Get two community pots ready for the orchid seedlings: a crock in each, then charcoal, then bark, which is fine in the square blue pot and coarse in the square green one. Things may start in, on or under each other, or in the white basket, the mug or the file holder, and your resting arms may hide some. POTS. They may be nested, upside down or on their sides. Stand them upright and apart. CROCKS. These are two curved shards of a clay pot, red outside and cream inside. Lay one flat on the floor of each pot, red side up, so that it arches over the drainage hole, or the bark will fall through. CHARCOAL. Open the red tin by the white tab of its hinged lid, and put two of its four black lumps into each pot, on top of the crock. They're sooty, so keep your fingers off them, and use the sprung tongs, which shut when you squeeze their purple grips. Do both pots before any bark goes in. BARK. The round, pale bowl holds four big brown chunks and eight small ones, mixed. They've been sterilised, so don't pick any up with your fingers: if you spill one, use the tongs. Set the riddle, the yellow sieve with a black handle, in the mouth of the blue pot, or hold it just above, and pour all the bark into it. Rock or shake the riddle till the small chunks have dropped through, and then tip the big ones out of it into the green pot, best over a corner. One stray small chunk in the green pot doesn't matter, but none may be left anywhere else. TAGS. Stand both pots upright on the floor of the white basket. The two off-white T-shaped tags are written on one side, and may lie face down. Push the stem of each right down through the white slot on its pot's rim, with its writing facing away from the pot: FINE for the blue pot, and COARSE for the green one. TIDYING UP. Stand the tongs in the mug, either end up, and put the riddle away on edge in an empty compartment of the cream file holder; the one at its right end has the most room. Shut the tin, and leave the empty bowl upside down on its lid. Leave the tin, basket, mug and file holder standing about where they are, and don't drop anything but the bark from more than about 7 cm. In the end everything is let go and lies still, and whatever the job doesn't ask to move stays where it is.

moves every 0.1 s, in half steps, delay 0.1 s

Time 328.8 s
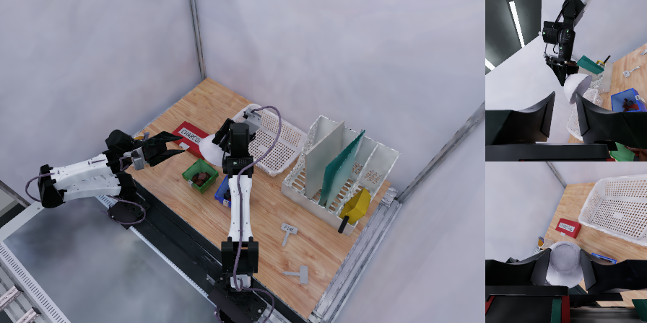C557 R483723424483540590583555491061 L446717409591468472512582444039

R458522562515496483490 L494524516456498525500
R452528564514494481490 L491520516454498524500
R450532565515494480490 L492522513454500524500
R454526560514496481490 L492520513457500522500
R449528564515494480490 L491518511455500523495
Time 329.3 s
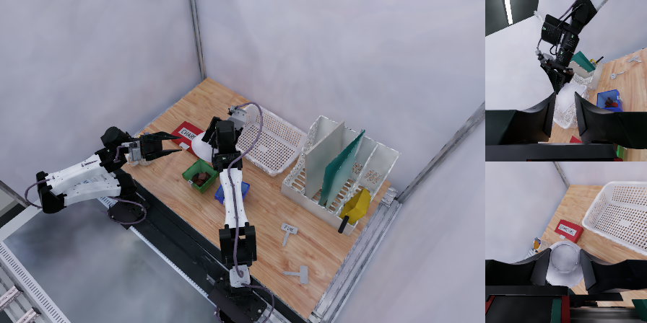C557 R473729433483538591588548497061 L444718412594474481504569428035

R447528565517494479490 L488518508454502524495
R453518563518494480490 L489518502457502522500
R449514564518494480490 L487518502457504522500
R448510566520494479490 L486520497455506523500
R452496564521494481490 L487518499459506521500
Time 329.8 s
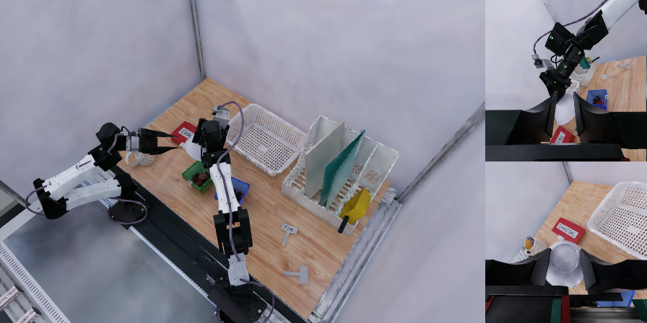C557 R463741441482539590593538503061 L441718414597480489501552414030

R447494568524492481490 L485518496457508522500
R445496569524492479490 L486520493456510520500
R452492564524492481490 L486518493459508521500
R448500566524492479490 L483518492456510520500
R448504569524492479490 L483518492454512521500
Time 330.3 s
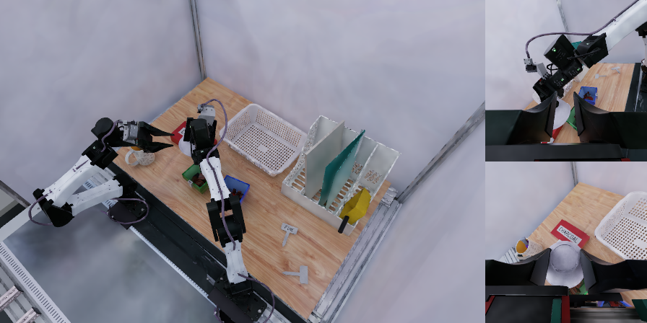C557 R453748451480537591596526510061 L437718417599487496500533406030

R453496566523492480490 L485520496456510520500
R452504569523492480490 L482522495454512521500
R455508569521490478490 L480524492452514523500
R460502566523492480490 L479524495456514520500
R467512569521490478490 L489522491466514514500
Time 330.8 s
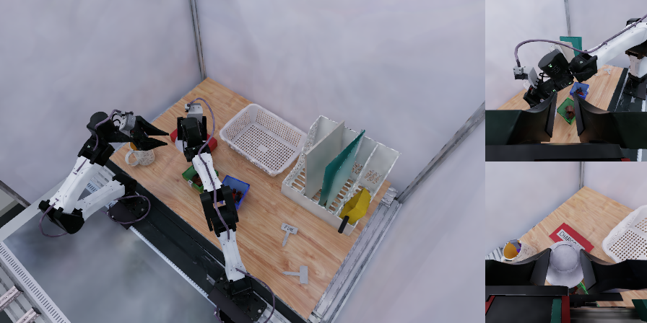C557 R444756461479534592597514518061 L432718419600496501501514401030

R472520570521490478490 L499524481473518511500
R478514568521492481490 L504520481480518506500
R488514561518494488490 L504514488485514506500
R494508552514496493490 L503512491488512503500
R501496548515496497490 L505512494488510503500
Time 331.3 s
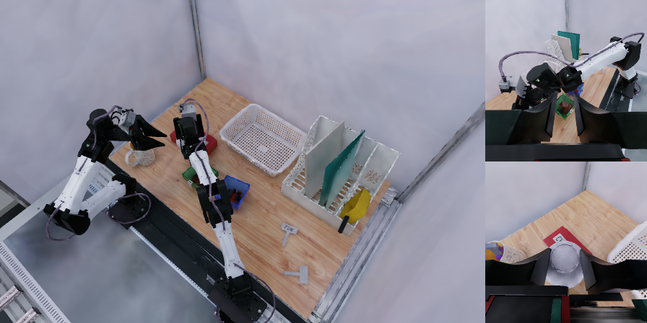C557 R440766471478532592597502523061 L431720418600499498498506400030

R500488543514496500490 L505510497489506502500
R503486537514498500490 L503508498494504502500
R506484534513498501490 L502506499
R507486532513498501490 L501504497
R507486532511498502490 L500504500
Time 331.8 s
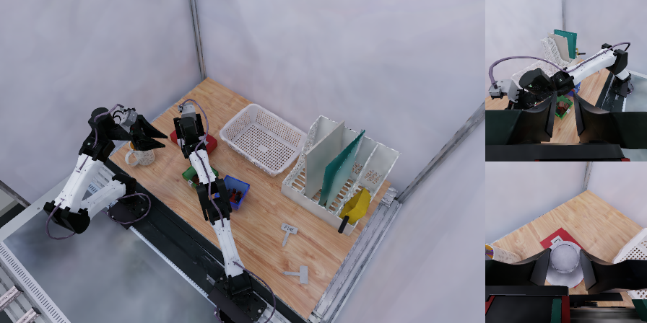C557 R440770476478531592597500523061 L431720418600500495495502400030

R507488532510498500490 L501504502
R506488530510498500490 L501504502
R505488525510498500490 L501504502
R505490518507498500490 L499504503
R504486517507498500490 L501504504
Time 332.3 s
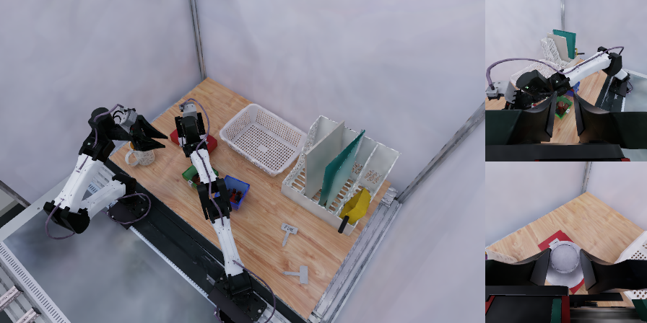C557 R440771479478530593597500523061 L431720417600500494494502400030

R504480517507498500490 L501504504
R503480515507498500490 L501504504
R505482514507498500490 L501504504
R506492508 L499504503
R504498507
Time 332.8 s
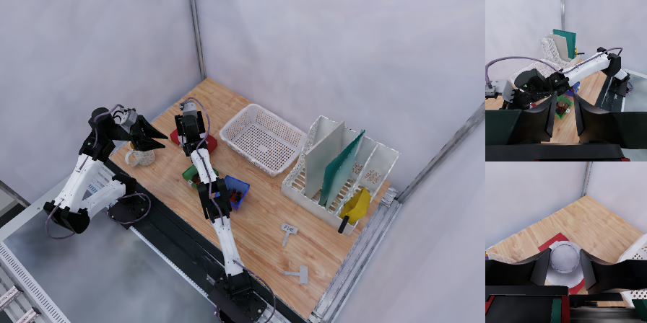C557 R440769480477528593597500524061 L431721417600500494494501400030

R501500504
R498498504
R496494501
R496490501
R496488501
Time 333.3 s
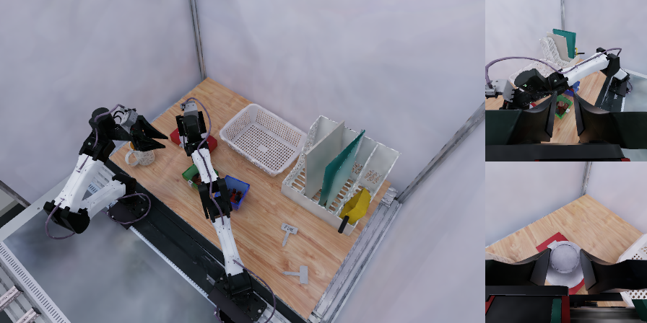C557 R441770481477528593597499524061 L431721417600501494494501400030

R497490499
R497490499
R497492499
R497494499
R499496498
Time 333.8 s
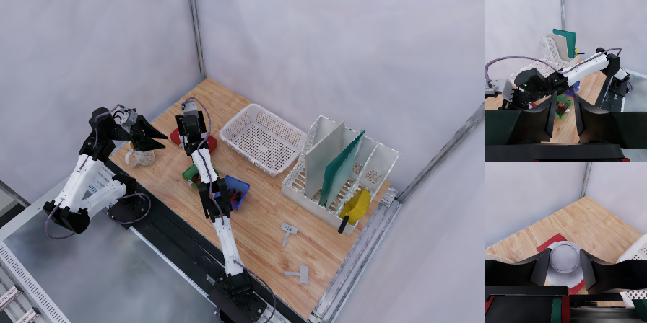C557 R441769481477527594597500524061 L431721417600501494494501400030

R499496498
R499508503
R499520506499500498490
R500530507
R498540508
R497544507
R499544506497500495490
R501540504
R501536504
